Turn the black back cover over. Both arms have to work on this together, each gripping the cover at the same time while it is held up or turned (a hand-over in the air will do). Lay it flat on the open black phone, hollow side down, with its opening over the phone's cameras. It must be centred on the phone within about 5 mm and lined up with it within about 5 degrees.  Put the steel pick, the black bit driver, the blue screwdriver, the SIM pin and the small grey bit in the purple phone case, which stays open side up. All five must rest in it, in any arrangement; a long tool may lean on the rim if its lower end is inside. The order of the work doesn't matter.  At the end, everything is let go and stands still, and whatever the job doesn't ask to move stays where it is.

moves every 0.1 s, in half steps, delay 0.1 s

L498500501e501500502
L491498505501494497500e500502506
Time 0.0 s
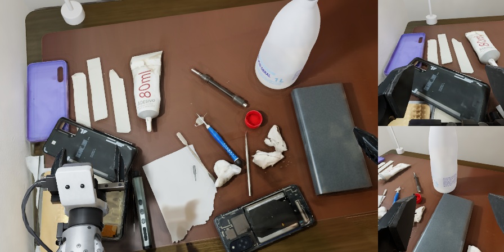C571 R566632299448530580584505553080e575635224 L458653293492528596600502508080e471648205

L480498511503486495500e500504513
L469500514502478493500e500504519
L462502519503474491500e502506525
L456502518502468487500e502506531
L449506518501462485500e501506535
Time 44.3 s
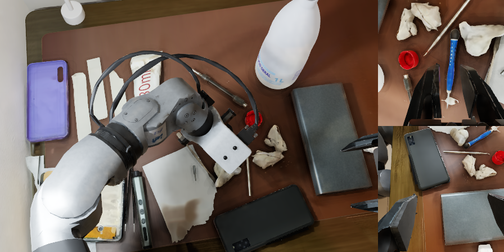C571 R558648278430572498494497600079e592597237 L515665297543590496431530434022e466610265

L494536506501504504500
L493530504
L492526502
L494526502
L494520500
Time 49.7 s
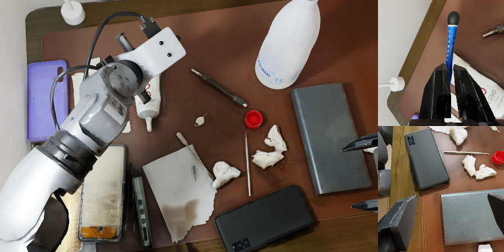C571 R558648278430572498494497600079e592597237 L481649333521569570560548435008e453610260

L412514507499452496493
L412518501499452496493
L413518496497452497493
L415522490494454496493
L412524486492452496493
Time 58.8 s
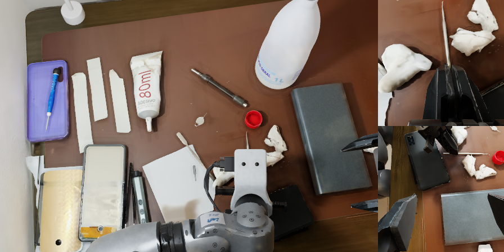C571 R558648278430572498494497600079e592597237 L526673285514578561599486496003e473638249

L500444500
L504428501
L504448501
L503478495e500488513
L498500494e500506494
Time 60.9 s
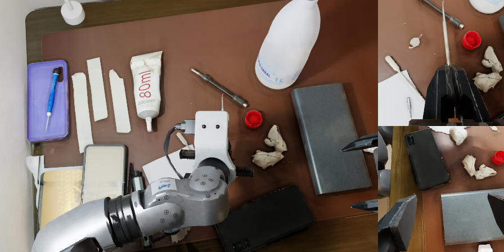C571 R558648278430572498494497600079e592597237 L512661300522571566597478492003e458629253

L435488561509500501498
L434490555509500503498
L430492552506498506498
L426492551507498508498
L423492548504498513498e484488497
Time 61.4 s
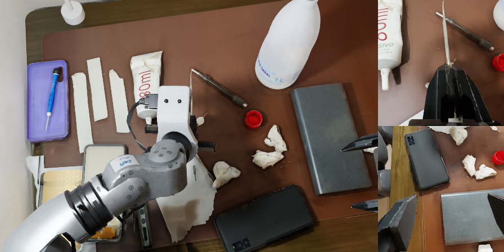C571 R558648278430572498494497600079e592597237 L498661310520569569598481490003e451625252

L417494543503496516498e486490496
L417494541503494516498
L413496536500494519498
L410494533500494521498
L409496529498492521498
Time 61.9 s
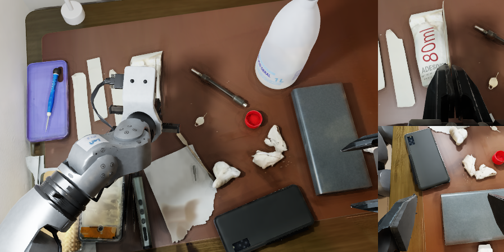C571 R558648278430572498494497600079e592597237 L482661318511571569599492492003e447621251

L408502521495492525498
L407502517494490527498
L406502513494490527498
L405502505492486528498
L402500502493484530498
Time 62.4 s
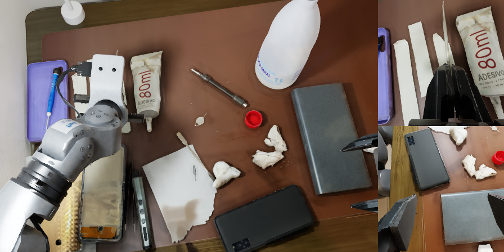C571 R558648278430572498494497600079e592597237 L464662321495575566599510497003e446616252

L420498500495486525498
L419498497493486525498
L412498493492482528498
L403498487493480530498
L405498484493478530498
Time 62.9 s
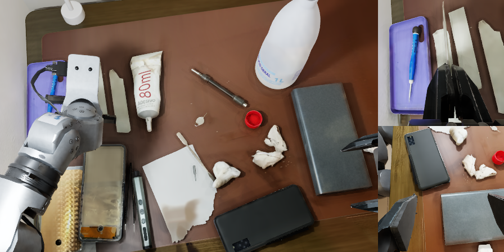C571 R558648278430572498494497600079e592597237 L449664320475577559596527504003e445614253

L427510488497484522498
L449524491497488516498
L470526499501494510498
L482524502502496506498
L484510503503496503498
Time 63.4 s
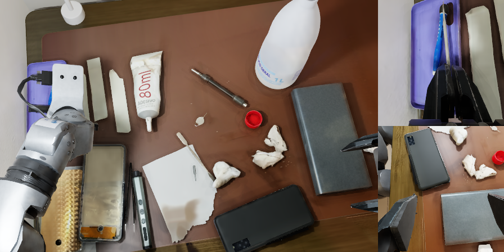C571 R558648278430572498494497600079e592597237 L438669317462575554592539511003e446615253

L488504502
L491502499
L491502499
L493502498499498503514
L493502498499498503511
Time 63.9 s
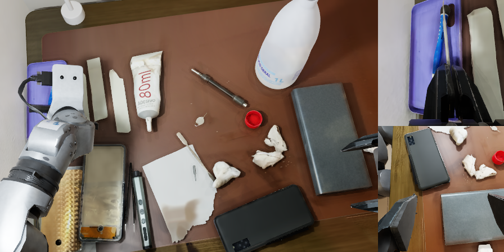C571 R558648278430572498494497600079e592597237 L438670318462574555592539512005e446616253

L493492498499498503506
L497484499
L500462500
L501440504
L505424503503498501515
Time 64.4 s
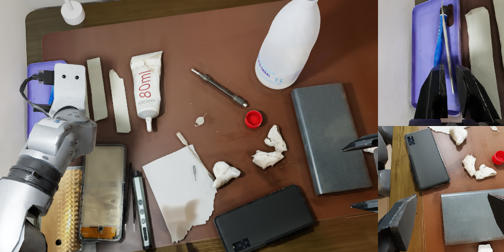C571 R558648278430572498494497600079e592597237 L439667318461574554591540511013e446615253

L515422500500498500515
L522428497500498500508
L527436498
L514460498
L503478501
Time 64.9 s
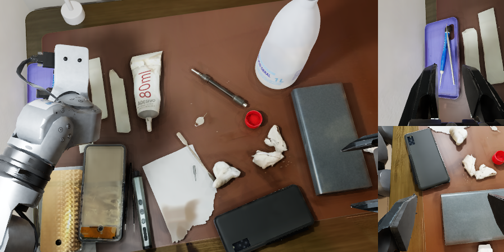C571 R558648278430572498494497600079e592597237 L444653317460574554590541511027e445609254

L497488503
L495488504
L495490504
L495490504
L495492504
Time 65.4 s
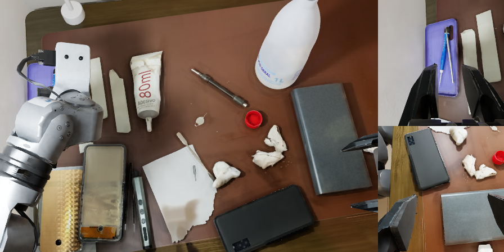C571 R558648278430572498494497600079e592597237 L444652317460574554591541511027e445609254

L494494502
L496498501
hold
hold
hold
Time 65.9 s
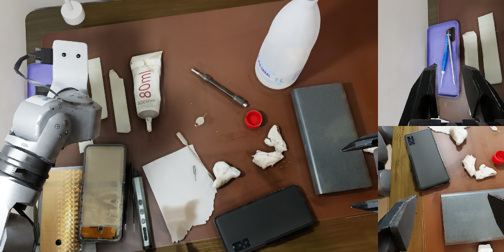C571 R558648278430572498494497600079e592597237 L444651318460574554591541512027e445609254

hold
L512502505499504496500e503502503
L547512514497512490500e517508513
L596524524495524483500e538516528
L639532529490536476500e560522537
L664536519485540471500e575524539
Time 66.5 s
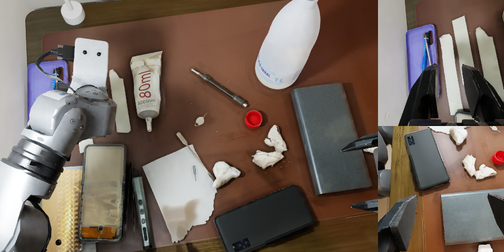C571 R558648278430572498494497600079e592597237 L456655320473579555595532501027e450610257

L676540500478542469500e585524536
L672538479474540471500e586520527
L656534463472538473500e579516519
L623528458477530480500e564510509
L578518469484520488500e541506504
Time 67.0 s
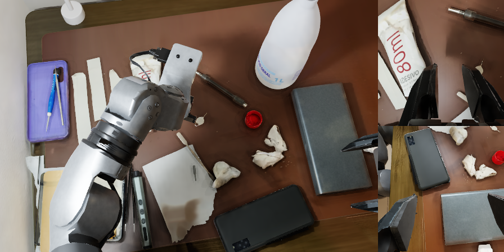C571 R558648278430572498494497600079e592597237 L496663317511590542594504467027e467615264

L534508483492510496500e520502502
L509502495
L504500499
hold
hold
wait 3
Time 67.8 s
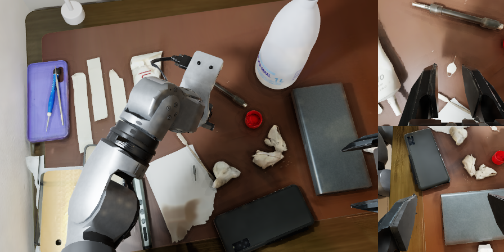C571 R558648278430572498494497600079e592597237 L503665314516592536592498462027e472616265

hold
hold
hold
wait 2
L503512495502508499500
L503526491502518499500
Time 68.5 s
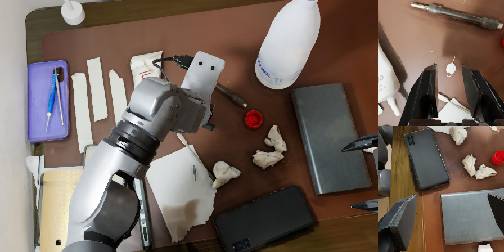C571 R558648278430572498494497600079e592597237 L504665314517592537592499460027e472616264

L502536487504520499500
L496538489502518499500
L499532492502512499500
L497524497
L497524497
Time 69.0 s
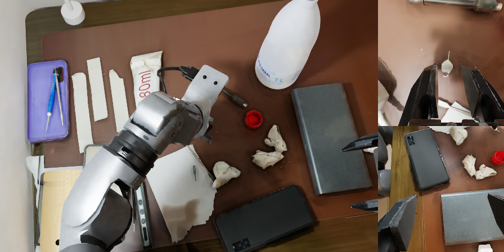C571 R558648278430572498494497600079e592597237 L505671311522591536586500449027e470619263

L497522497
L495516497
L496510499
L497508497
L494508496
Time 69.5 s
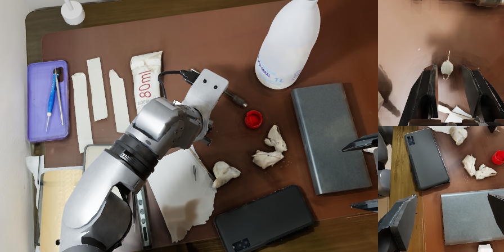C571 R558648278430572498494497600079e592597237 L505673311522590537585500448027e470620263

L494508496497498499483
L494508496497498499483
L496508495496498499491
L500508494
L498508494
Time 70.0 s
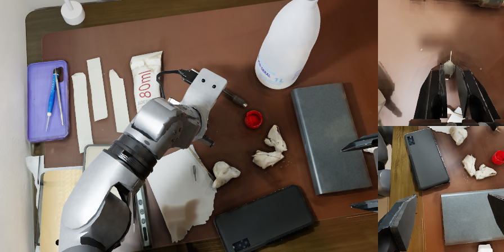C571 R558648278430572498494497600079e592597237 L504673312522590537586500449013e469620262

L496508495
L496508495
L496506495
L498504494
L498500494
L498484494
L500468494
L501444497
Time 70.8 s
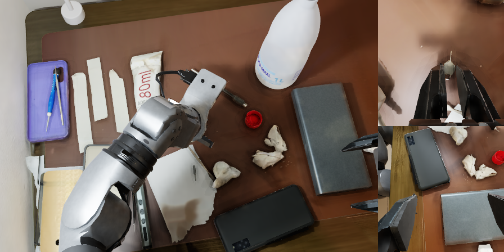C571 R558648278430572498494497600079e592597237 L504673311521591535586499449013e469620263

L504424507
L506444506
L506470504
L504484505
L504486507
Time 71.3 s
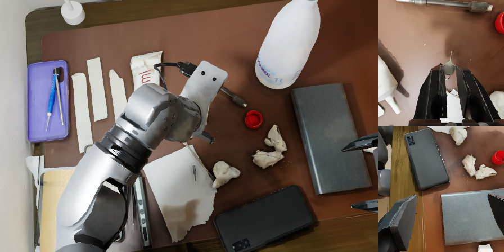C571 R558648278430572498494497600079e592597237 L504665310521592534586499449013e468617264

L504486507
L503486510
L504488507
L501494504
hold
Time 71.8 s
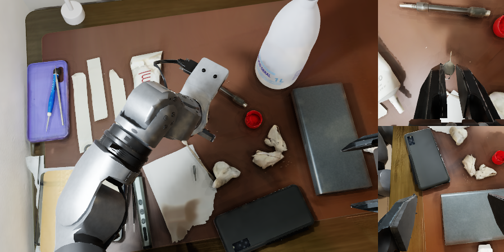C571 R558648278430572498494497600079e592597237 L504663311522591535586499449013e468616264

hold
hold
hold
L470496505502488499500
L442490510502476499500
L432488509501472497500
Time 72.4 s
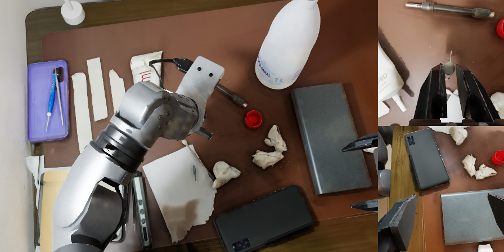C571 R558648278430572498494497600079e592597237 L501663312520591537588500453013e467617263

L433488507499474498500
L428490506499474498500
L424492505497472499500
L423496504497474499500e458488486
L423498502498474501500e458484486
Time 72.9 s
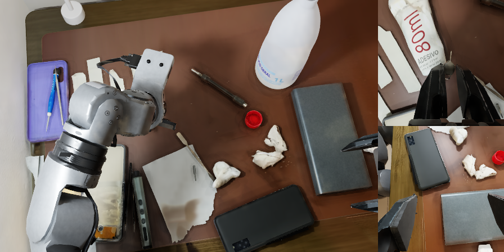C571 R558648278430572498494497600079e592597237 L483661314512590541596499474013e458617260

L420502498499474503500
L426504499498476501500
L419508497497474503500
L418508495497474503500
L414510494496474506500
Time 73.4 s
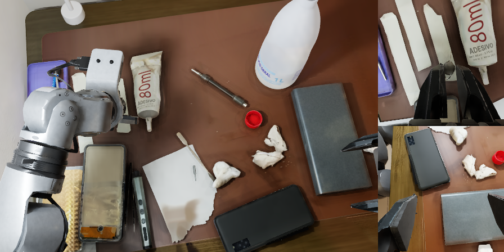C571 R558648278430572498494497600079e592597237 L465661314503591541600500493013e451615257

L413510492496474508500
L424512493496478508500
L424512493499480509500
L417516489497480509500
L414516488497480511500
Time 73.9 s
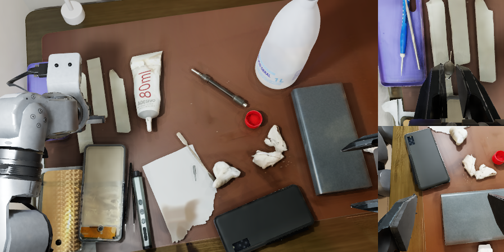C571 R558648278430572498494497600079e592597237 L449662313493592540599503510013e447613255

L415518485495480512500
L438526490497486509500
L455538491496490508500
L473538494498494507500
L486538494
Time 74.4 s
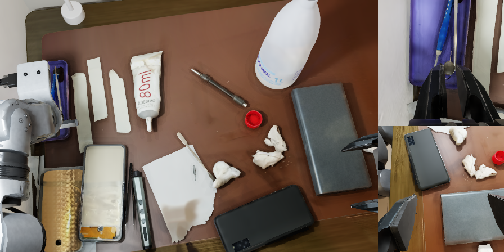C571 R558648278430572498494497600079e592597237 L437667311485592537598507520013e446613254

L490524495
L491512497
L490506495
L492506494
L492506496497500503508
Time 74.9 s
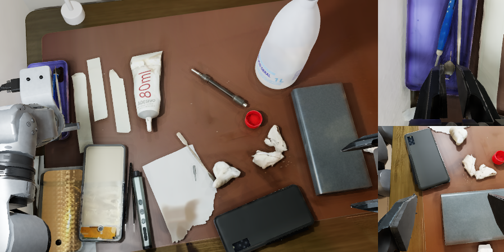C571 R558648278430572498494497600079e592597237 L437671311485592537597508521013e447614254

L492506496497500503508
L494496496499500503506
L499484498
L506462500
L510446499
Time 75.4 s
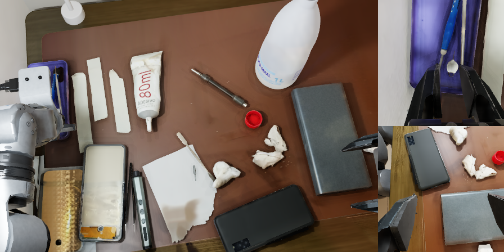C571 R558648278430572498494497600079e592597237 L436670311482591536597511521021e446614254

L519430500501500497493
L527426500501502497493
L523450501
L513474500
L504492501
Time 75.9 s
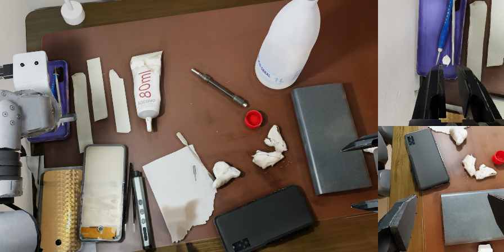C571 R558648278430572498494497600079e592597237 L438658310482591536597511521015e445610254

L504494501
L504494501
L505494503
hold
hold
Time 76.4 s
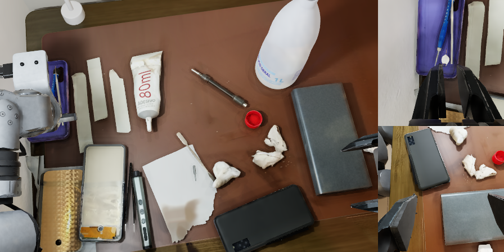C571 R558648278430572498494497600079e592597237 L439657310483591537597510520015e445610254

hold
hold
L528496503504508505500
L559494508510520511500
L562492510510520511500
L570492509514520506500
